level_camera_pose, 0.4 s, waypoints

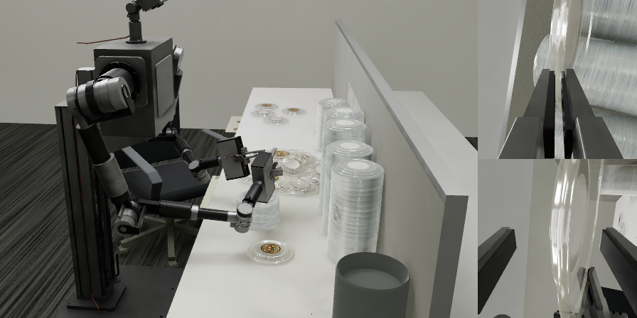R 126 650 1798, 37 -28 89, 12 96 25, 48. L 85 665 1895, 88 -32 -35, 25 94 -24, 3. Camera 894, 0 34 94, 100 0 0
R532662700537472589512596525048 L521666724588468465525594476003

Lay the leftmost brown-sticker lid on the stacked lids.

R532662700537472589512596525000 L521666724588468466524594476000
